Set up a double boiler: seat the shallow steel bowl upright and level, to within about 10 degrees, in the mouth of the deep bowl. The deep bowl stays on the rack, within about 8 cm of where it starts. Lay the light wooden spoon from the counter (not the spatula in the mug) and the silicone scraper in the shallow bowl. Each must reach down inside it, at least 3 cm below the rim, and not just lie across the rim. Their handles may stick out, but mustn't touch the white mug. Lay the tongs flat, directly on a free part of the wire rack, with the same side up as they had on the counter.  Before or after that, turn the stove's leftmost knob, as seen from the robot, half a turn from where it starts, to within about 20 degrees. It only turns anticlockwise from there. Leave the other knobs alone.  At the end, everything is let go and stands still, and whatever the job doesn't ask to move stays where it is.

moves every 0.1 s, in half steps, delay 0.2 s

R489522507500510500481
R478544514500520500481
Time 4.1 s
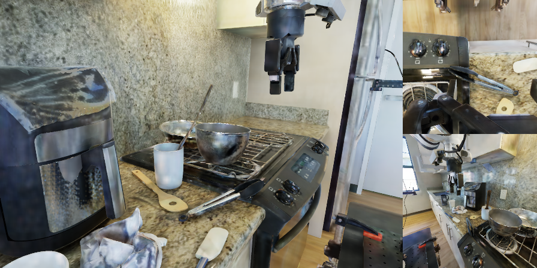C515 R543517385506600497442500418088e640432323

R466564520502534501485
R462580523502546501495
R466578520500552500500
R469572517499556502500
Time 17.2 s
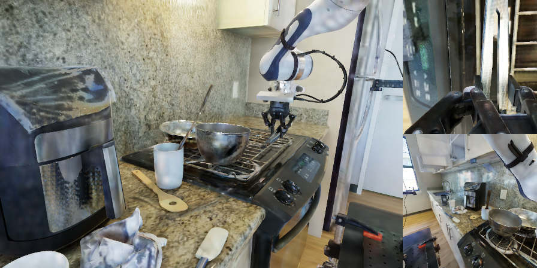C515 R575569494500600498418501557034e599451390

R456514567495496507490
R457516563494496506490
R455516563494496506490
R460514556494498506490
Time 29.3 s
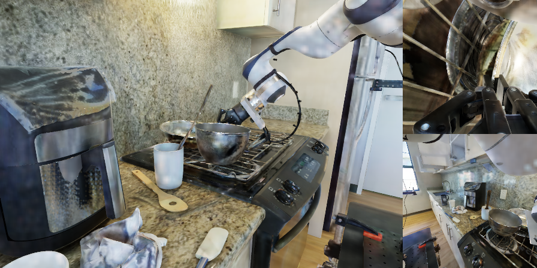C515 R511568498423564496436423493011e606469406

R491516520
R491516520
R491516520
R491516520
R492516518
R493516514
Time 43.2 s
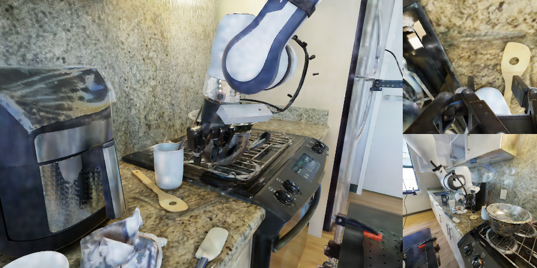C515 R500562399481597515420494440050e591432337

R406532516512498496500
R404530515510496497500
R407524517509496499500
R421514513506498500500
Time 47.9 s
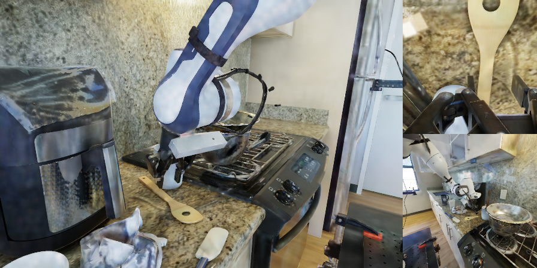C515 R477579400483597520421499439050e562450330

R495518507
R493520508
R493520508506504502500
R492518510506504502500
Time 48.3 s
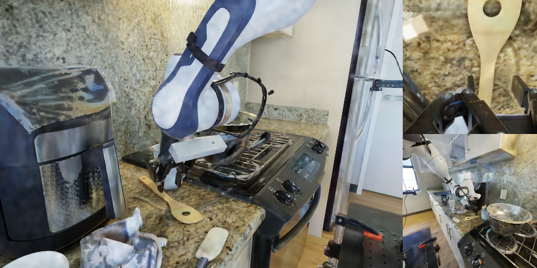C515 R477581400485597520421500439050e561451330

R494518513506504502500
R492520512505502504500
R492518512505502504500
R492518512505502504500
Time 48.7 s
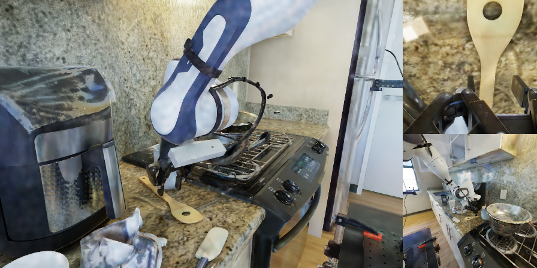C515 R477584400485597520420500440050e559452330

R491518514506502502500
R492516512506500502500
R491518514506500502500
R489518513506500502500
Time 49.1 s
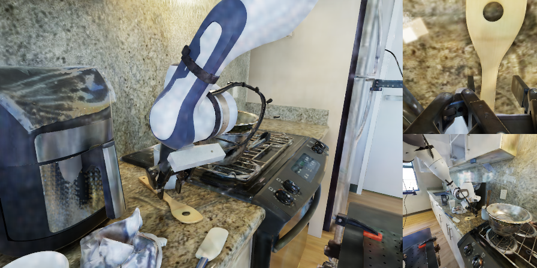C515 R477586400485597519420500440050e558454330

R491516514505500504500
R491516514507500505500
R491518514507500505500
R492516512506500502500
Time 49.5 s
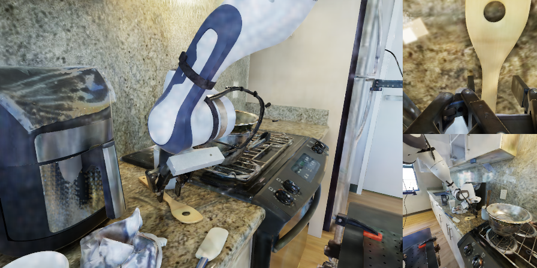C515 R477589400485597519420500440050e556455331

R492516510506500502500
R492514510506500502500
R492514510506500502500
R495518509506500502500
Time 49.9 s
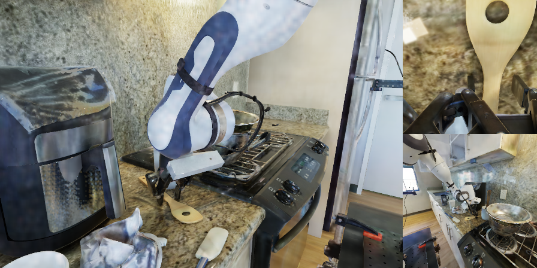C515 R476591401485597520420500441050e555457331

R495522509506500502500
R497522509
R500500500500500500500
hold
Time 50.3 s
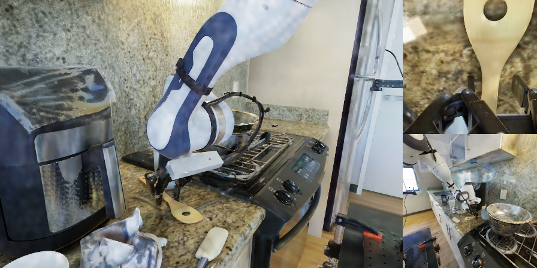C515 R476591401484597520420499441050e555457332

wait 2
R500500500500500500460
R500500500500500500460
R501502498500500500460
R503498497500500500464
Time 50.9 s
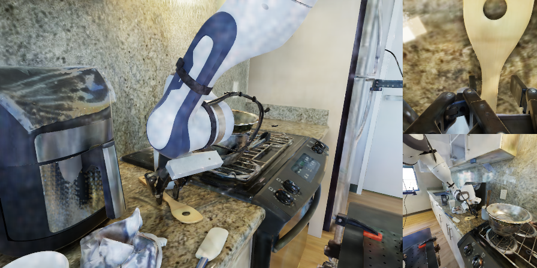C515 R475591401484597520420499441046e555457332

R506500496500500500473
R506500496501500498478
R506500496501500498478
R506500496501500498478
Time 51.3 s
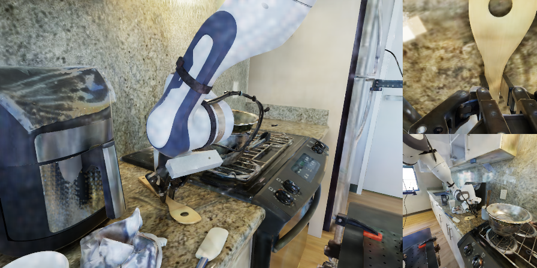C515 R475590401484597520420499441022e555457332

R506500496
R506500496
R506500496
R506500496
R505500498
R506500500
R506500502
R505500504
R505500504
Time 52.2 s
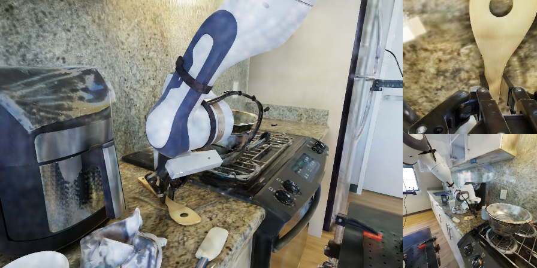C515 R475590400484597519420499440021e555457331

R505500504
R505500504
R505500504
R505500504
R505500504
R503500503
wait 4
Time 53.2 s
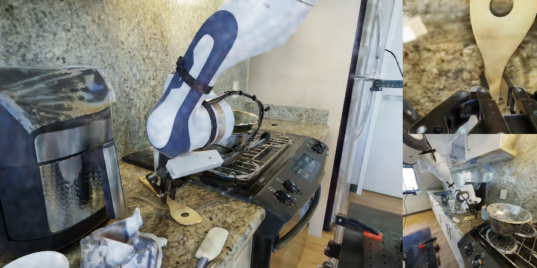C515 R476590401485597520420499440021e555456331

R492472493501500503490
R482446485503498503490
R490404469508486507490
R502372452509474511490
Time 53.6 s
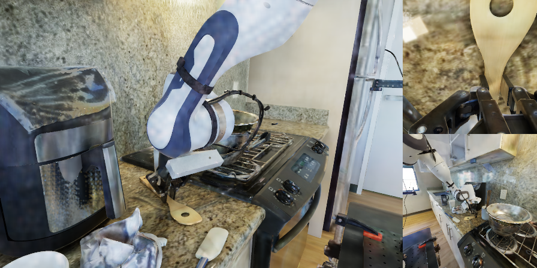C515 R476590401485597520420500441021e555456331

R526352437507462515490
R547346432507456517490
R562346430504450518490
R559364438502452518490
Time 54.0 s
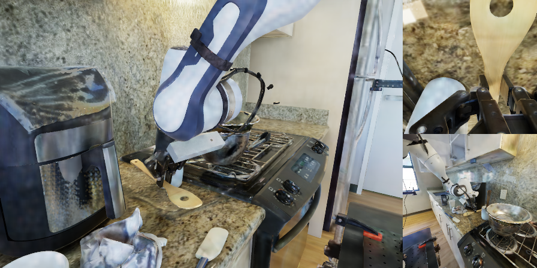C515 R474577398481595526425503434021e563450326

R556400437497458516490
R544436447494470513490e618448549
R534460457492476510490e584470521
R524460468496476511490
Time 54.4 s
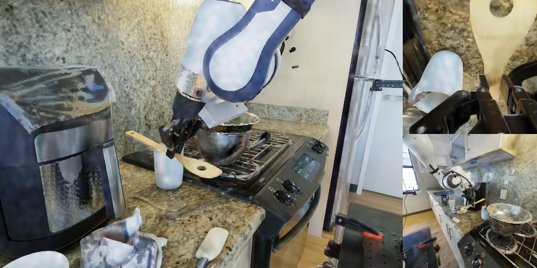C515 R482553392469591526443504418021e587434329

R510460482503480510490
R517440493509478511490
R519432500511478512490
R545402518514472513490
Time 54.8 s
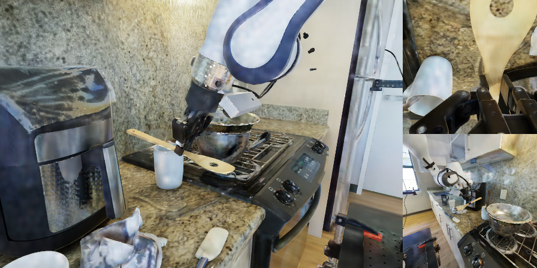C515 R487550386464592518450498413021e598430332

R564378529516466514490
R586364545516464514490
R596356554516464514490
R602364561514466513490
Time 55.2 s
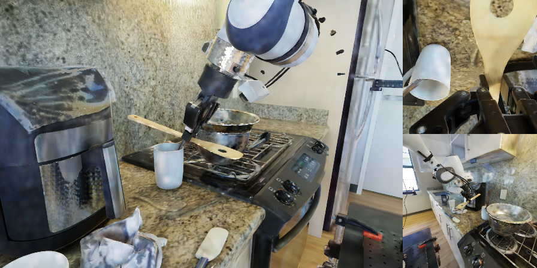C515 R491542387458589515460496408021e604429327

R602376565513468513490
R600390573511470512490
R596398578509472511490
R581414570507476511490
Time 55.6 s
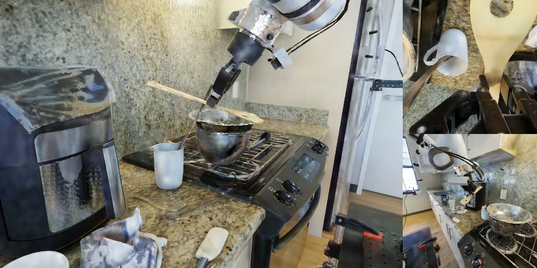C515 R504524399451586513474499403021e619430317

R568422568505478510490e532504498
R556430564506480508490e521500507
R538446549507484505490
R534448550507484505490
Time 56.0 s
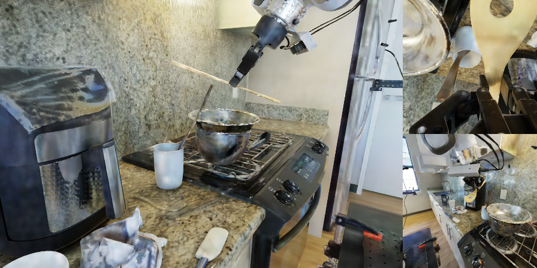C515 R519511412446584508484499401021e626431315

R534448554507484505490
R540444567506482506490
R532452560507486505490
R533456569507486505490
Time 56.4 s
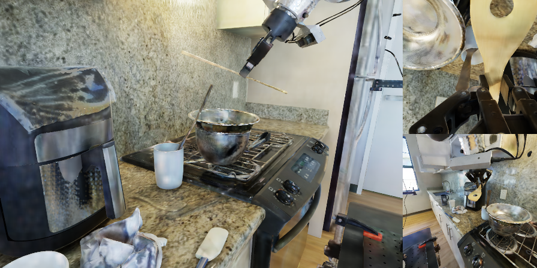C515 R526506419444583506489500401021e628431317

R532458572507484505490
R535456582507482505490
R528460571505484504490
R517472580505484504490
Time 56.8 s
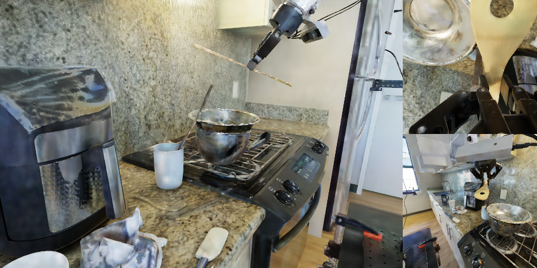C515 R532501427442581504493500400021e627430321

R506482587506482506490
R503490596506480506490
R480510588506482506490
R455528575504484508490
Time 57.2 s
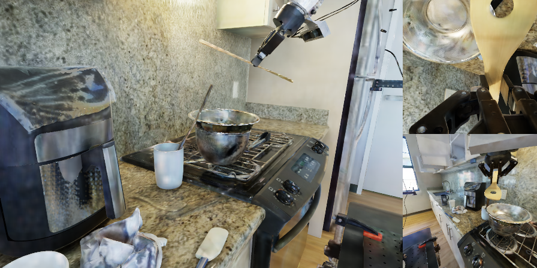C515 R536499438441581502498501400021e624429329

R434542562504486508490
R442528546506488508490
R436528537508492507490
R431530529510496508490
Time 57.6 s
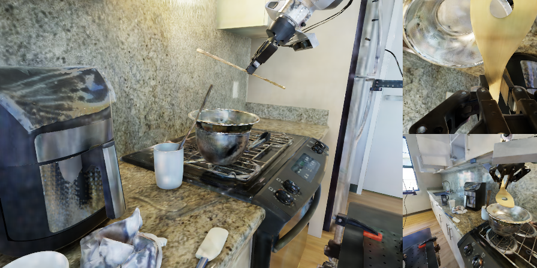C515 R533506446441581497503499400021e618428340

R422538524510496508490
R434528520510496508490
R433534521508496507490
R431536523508498507490
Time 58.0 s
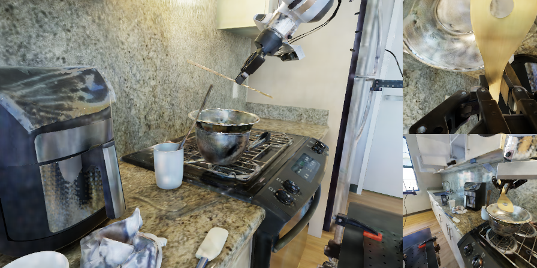C515 R525514448441581496505499400021e613429347

R424542524510498508490
R435532522510498508490
R433536521510498508490
R431538523508498507490
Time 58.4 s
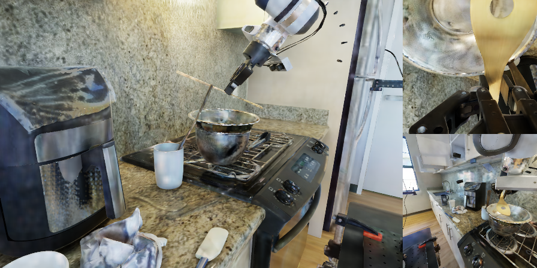C515 R517522449441581496505499400021e609430352

R429540522508498507490
R437532523508498507490
R448532522508498507490
R459526522509498510490
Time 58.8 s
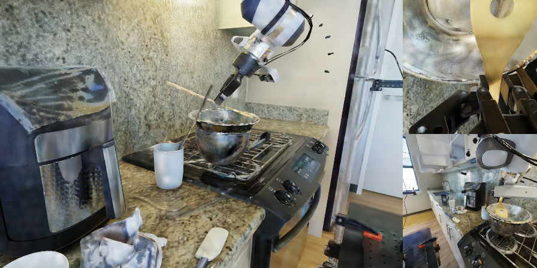C515 R510529449441581496505499400021e604432356

R465520522509498510490
R470516519510498508490
R473510518508498507490
R475500517508498507490
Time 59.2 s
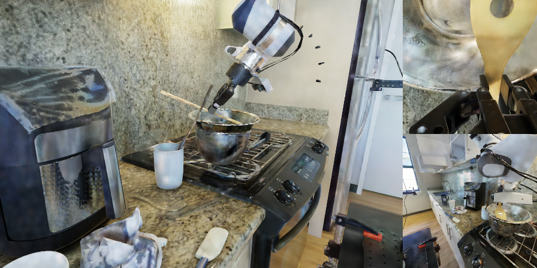C515 R505537449441581496505499400021e599434361

R479498518508498507490
R483498518510498508490
R483500518510498508490
R484502516508498507490
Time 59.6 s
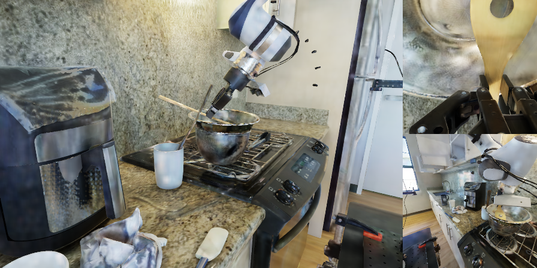C515 R504541450441581496506499400021e597435363

R485500514508500507490
R487494514508500507490
R487488514508500507490
R487484514508498507490
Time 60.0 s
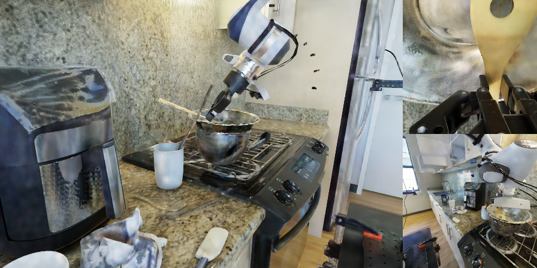C515 R503543450441581496506499400021e597436364

R487482514510498508490
R487484514510498508490
R487484514508498507490
R487484513508500507490
R487484513508500507490
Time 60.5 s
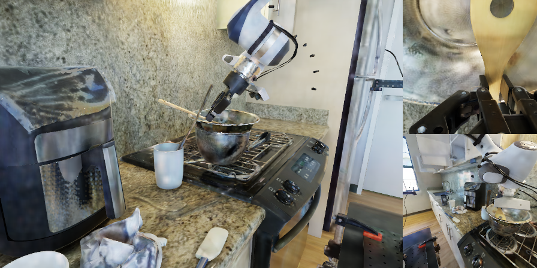C515 R503544450441581496506499400021e596436364

R487484513508500507490
R487484513508500507490
R487484513508498507490
R487484513508498507490
R490486511506498506490
R492488510506500506490
R494488511505500504490
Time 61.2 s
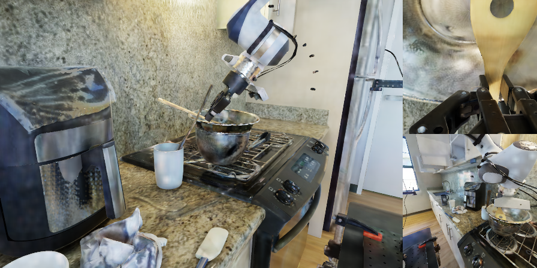C515 R503543450440580497506500400021e596436364

R494488511505500504490
R495490509505498504490
R495490509505498504490
R495490509505498504490
R495490509505500504490
R495490509505500504490
R495490509
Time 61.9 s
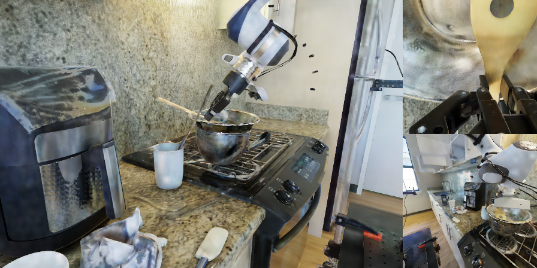C515 R502543451440580497506501400021e596436364

R495490507
R497490508
R497492508
R497492508503498503521
R497492508503498503521
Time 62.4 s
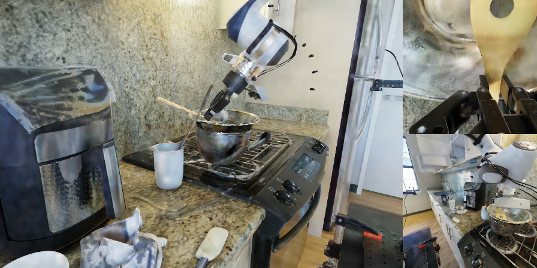C515 R502543451440580498506502400021e596436364

R497492508503500503521
R498492506503500503513
R498492506
R498492506
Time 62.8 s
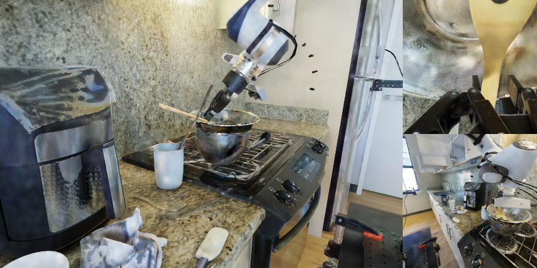C515 R502542451440580498506502400040e596436364

R498492506
R498492506
R498492506
R499494504
R499496502
hold
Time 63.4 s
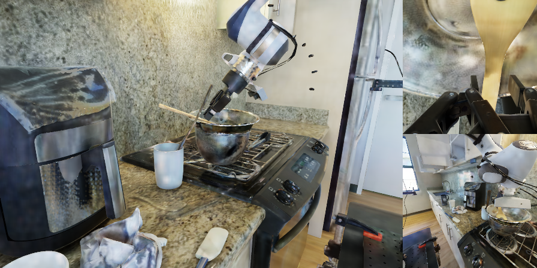C515 R502542451439579499506503400042e596436364

R515480499
R530462500
R553446482499512497506
R574434464496522492506
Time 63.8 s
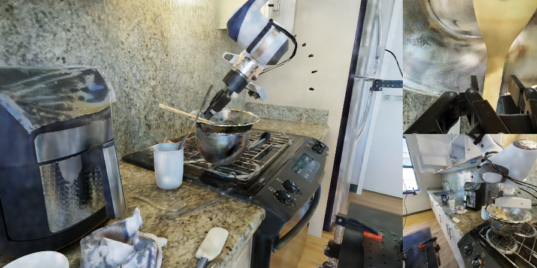C515 R502541452438579499505503400042e597435363

R584446436492534487500
R587460420491544482500
R583474408492550480500
R576484403492552480500
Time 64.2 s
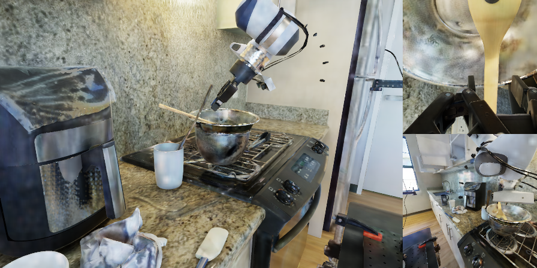C515 R507534452439579504498503400048e601433359

R567492398491554482500
R563496397491556482500
R554506394491556484500
R548512392491556484500
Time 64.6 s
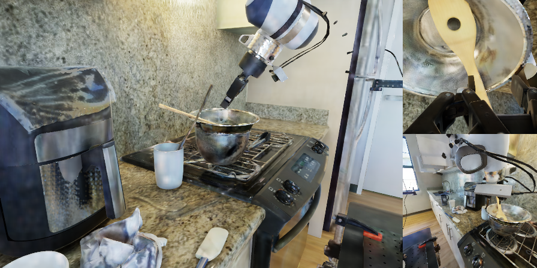C515 R517531440450585515471500404048e610429344

R540510421493542489500
R535514423493540489500
R529520423493542489500
R525518434495538490500
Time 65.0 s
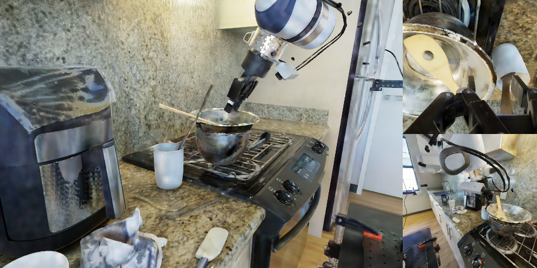C515 R519532427459589521452498412048e614428333

R517524426493538489500
R514524422493540491500
R515524427493538491500
R512526422493540491500
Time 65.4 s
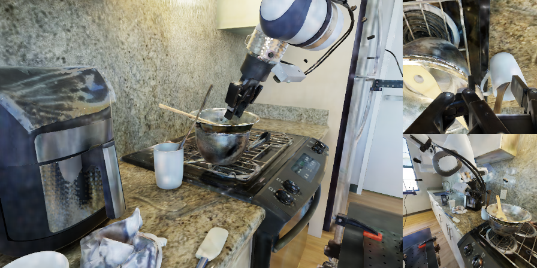C515 R520535416467591523436497423048e615429324

R511528419491540489500
R510528421491540489500
R507530420491540489500
R505532419491540489500
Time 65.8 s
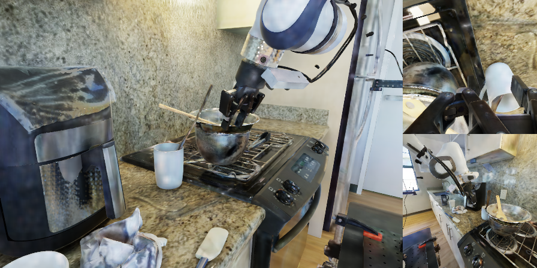C515 R518539406472593524426495433048e613430319

R504532421491540489500e497510467
R500534422491540489500e494508475
R498534421491540489500
R493534421491540490500
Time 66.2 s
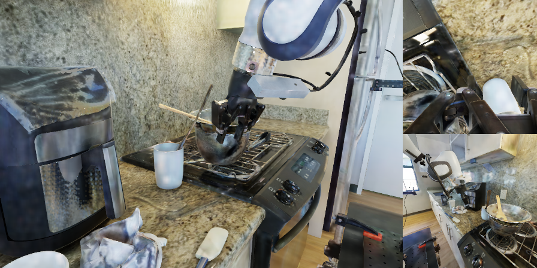C515 R515545392479595522415494447048e612431314

R488534420491542490500
R483532420489542490500
R479532421489540490500
R476532422488540492500
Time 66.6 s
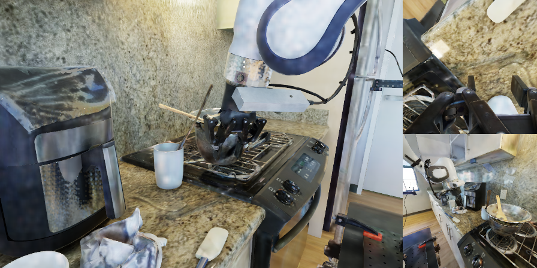C515 R513552378487597521406494465048e609432311

R474534421488540492500
R476532424488540492500
R476532422486542491500
R475532419486542493500
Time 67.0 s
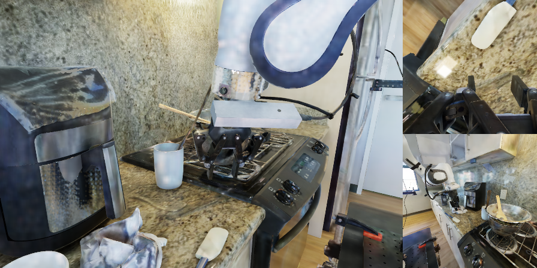C515 R509558365492598517402495483048e605433311

R476528428487540494500
R477528426485542495500
R477528426485544495500e465496545
R480520440487538495500
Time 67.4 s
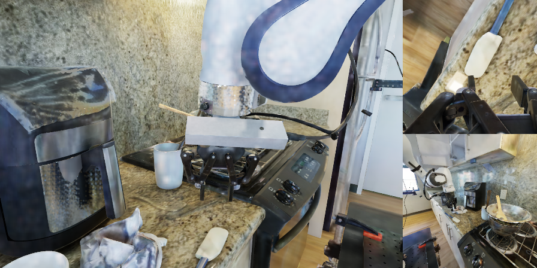C515 R506564354496599512400496501048e601433314

R482518447487538495500
R485516457488538498500
R486518461488536498500
R489510471490528499500
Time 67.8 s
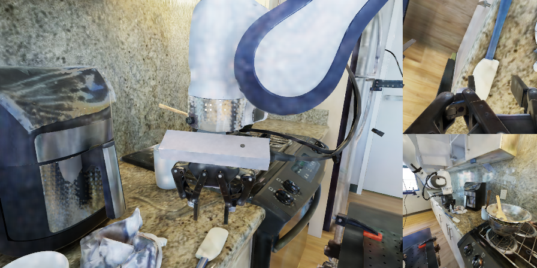C515 R504569345499600506402498519048e596433317

R488512479494520500500
R490512486496516501500
R489512490497514501500
R487512494499512502500
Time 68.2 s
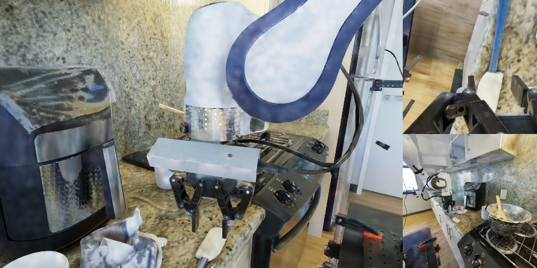C515 R503572340500600501404500529048e593434318

R488514498502510501500
R487514500502510501500
R487516502504508501500
R486510504504506501500
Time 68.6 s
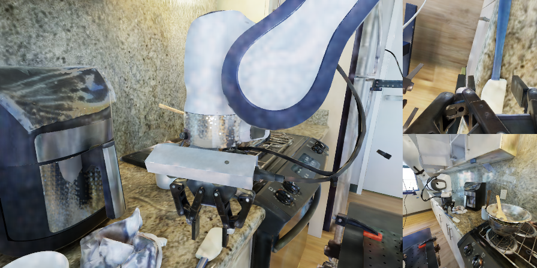C515 R503574339500600499406500533048e591434318

R486504504
R486498504
R484496503
R484494503
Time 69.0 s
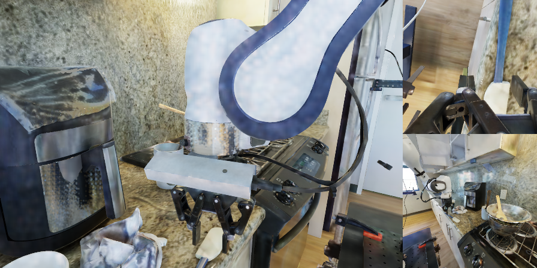C515 R504577338500600499407501536048e590435316

R484494503
R486494504
R486494504
R486494504
R486494504
R486494504
R488496504
R492498504
R497500503
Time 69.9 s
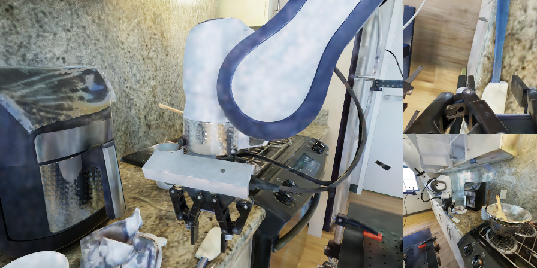C515 R503576338500600499407500536048e590435316

hold
hold
hold
hold
